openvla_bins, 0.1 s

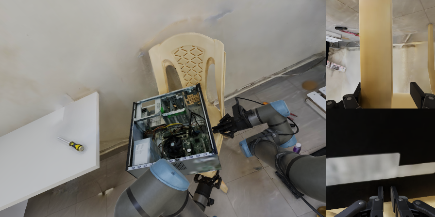R 266 109 927, -75 34 57, 11 -78 61, 16. L 277 347 1043, 47 -62 63, -82 -3 57, 76. Camera 1349, -35 -61 -71

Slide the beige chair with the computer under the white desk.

126 130 128 128 129 129 46 126 129 128 128 128 129 222
